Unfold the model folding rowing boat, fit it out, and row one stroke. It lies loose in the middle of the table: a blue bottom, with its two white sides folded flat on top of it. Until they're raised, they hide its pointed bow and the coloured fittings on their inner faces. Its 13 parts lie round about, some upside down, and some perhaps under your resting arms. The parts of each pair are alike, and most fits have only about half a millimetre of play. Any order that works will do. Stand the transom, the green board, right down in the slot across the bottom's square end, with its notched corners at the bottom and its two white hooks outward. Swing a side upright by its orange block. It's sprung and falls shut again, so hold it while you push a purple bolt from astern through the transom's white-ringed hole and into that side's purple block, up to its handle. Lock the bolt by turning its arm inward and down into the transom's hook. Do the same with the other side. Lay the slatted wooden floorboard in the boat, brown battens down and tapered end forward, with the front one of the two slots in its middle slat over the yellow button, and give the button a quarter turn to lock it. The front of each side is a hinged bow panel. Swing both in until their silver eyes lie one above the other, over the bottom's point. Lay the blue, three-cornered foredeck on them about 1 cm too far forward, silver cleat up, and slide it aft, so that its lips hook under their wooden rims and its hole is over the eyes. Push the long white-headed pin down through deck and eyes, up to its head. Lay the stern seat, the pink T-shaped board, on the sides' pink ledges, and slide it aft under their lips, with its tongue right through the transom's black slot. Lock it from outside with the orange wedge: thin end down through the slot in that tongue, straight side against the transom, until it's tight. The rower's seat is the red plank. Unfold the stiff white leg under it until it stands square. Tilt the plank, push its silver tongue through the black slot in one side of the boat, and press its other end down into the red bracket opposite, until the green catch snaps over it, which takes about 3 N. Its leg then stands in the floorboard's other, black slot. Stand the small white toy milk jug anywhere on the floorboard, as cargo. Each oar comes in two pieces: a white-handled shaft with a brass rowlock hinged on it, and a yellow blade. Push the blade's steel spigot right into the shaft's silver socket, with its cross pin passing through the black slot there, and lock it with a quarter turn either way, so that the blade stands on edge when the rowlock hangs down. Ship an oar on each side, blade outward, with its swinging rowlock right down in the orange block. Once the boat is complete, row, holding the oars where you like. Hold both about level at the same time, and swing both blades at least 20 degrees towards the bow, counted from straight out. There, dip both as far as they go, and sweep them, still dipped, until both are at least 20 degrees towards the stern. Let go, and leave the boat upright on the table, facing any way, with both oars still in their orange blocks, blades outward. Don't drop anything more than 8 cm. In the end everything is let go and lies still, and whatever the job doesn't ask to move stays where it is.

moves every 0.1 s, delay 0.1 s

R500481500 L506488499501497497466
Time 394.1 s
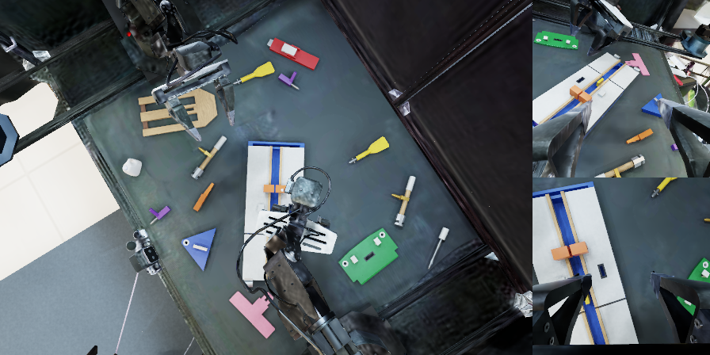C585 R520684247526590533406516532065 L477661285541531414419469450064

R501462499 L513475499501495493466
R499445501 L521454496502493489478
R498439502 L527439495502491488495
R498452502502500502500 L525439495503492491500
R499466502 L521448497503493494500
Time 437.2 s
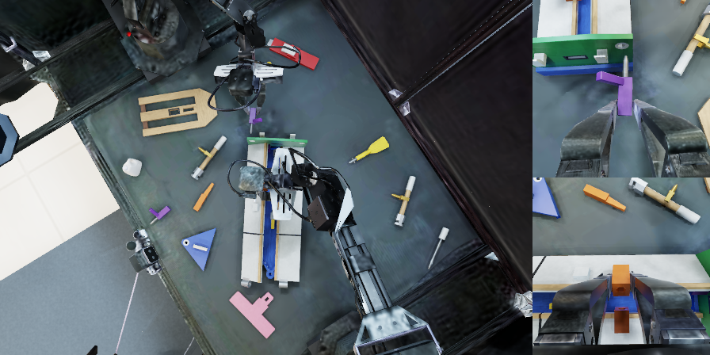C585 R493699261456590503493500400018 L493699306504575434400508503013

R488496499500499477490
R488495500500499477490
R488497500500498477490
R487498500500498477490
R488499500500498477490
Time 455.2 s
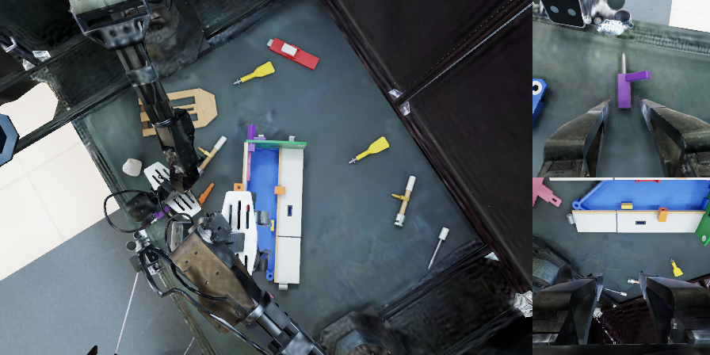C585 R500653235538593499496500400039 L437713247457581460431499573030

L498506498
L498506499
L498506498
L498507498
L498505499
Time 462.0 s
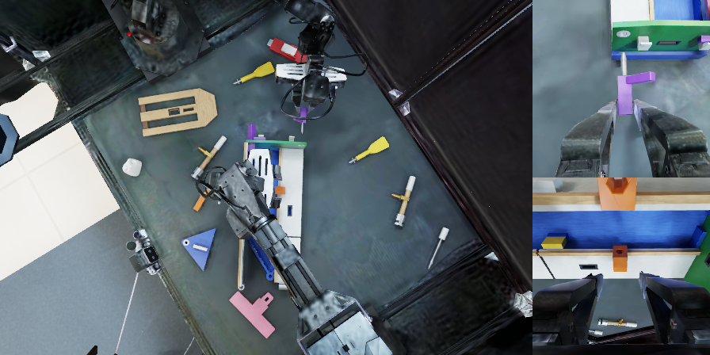C585 R506699260537593500496501400039 L523699306492581442400492503013

L500502495
L500500497
L500499498
L500499498
L500500498
L500500498
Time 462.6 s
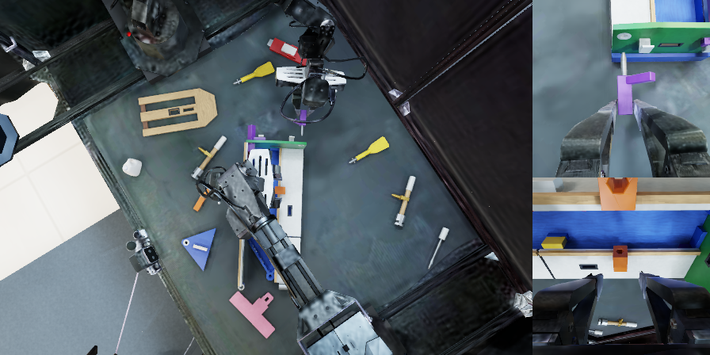C585 R506699260537593500496501400039 L523700305492581442400492503013

hold
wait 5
R501507500
R501513499
R502513499
R503511500
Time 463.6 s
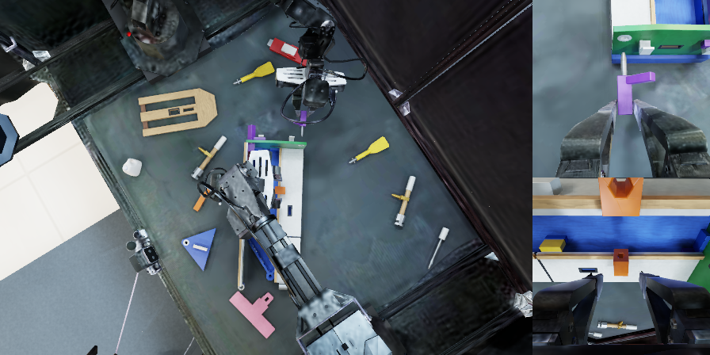C585 R507703259537593499497501400039 L523700304491581442400492503013

R503510500
R503510500
R503508500
R502505500
R502505501
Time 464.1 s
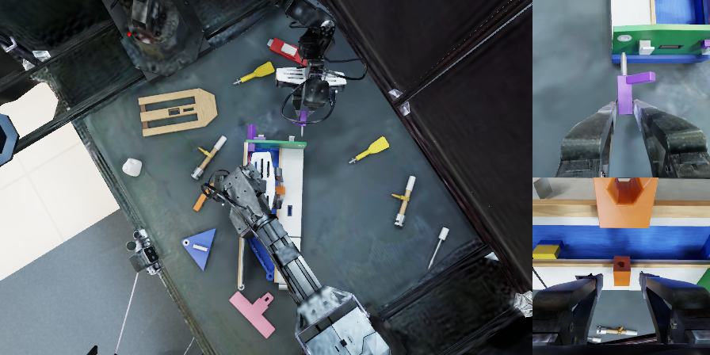C585 R508707259537593500497501400039 L523700304491581442400492503013

R502506500
R502505500
R501502500
hold
hold
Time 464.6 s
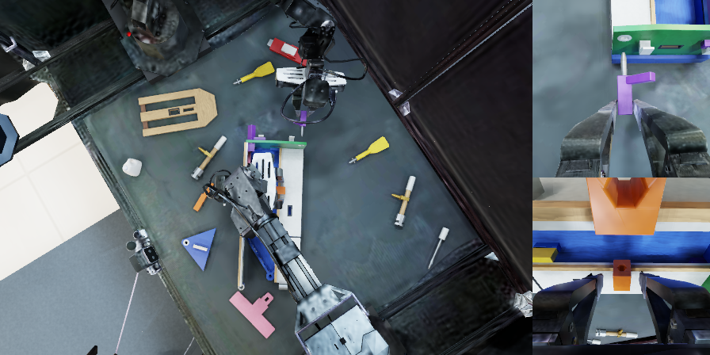C585 R508708259537593499496501400039 L523700304491581442400492503013

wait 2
R501499501500500500461
R501500500500500499461
R500500500500500500475
R500500500500500500483
R499500500500500500483
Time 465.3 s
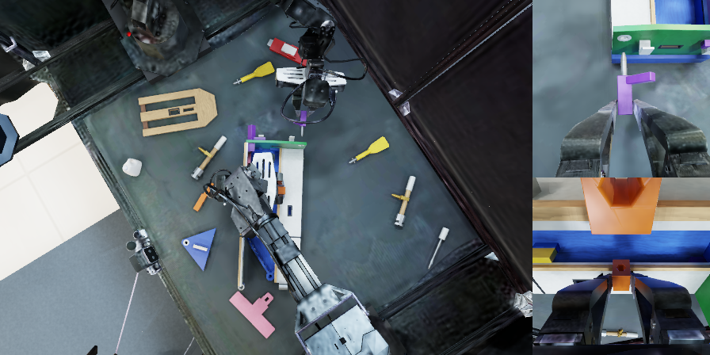C585 R508708259536593500496501400018 L523700304491581442400492503013

R499500500500500500483
R500498500500499504490
R501496500500499509490
R503492500501499516490
R505489501501500520490
R505489500501500522490
R506489500501499523490
R507489501501499523490
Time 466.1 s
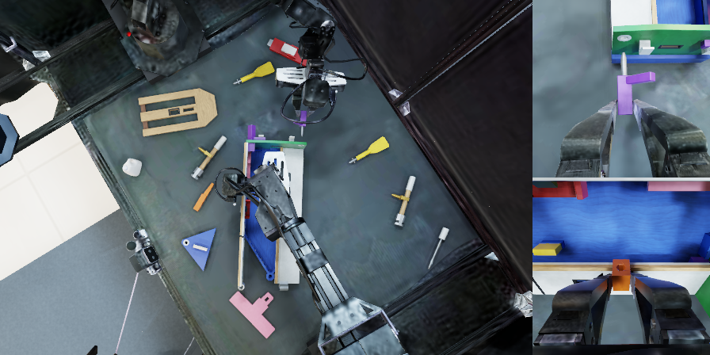C585 R509705259510599500496501400018 L523700304491581442400492503013

R508490500501500523490
R509490500502500523490
R509490500502500523490
R509491499501501522490
R509492500501501522490
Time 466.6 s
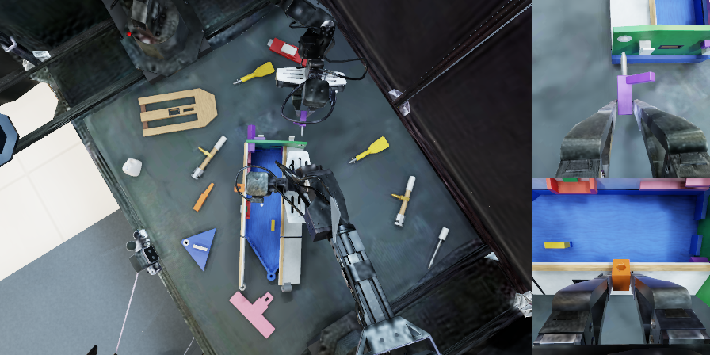C585 R512701259476597502496501400018 L523700304491581442400492503013

R511493500501501522490
R511493500501501522490
R510494499501501523490
R511495499501501523490
R512496500501501523490
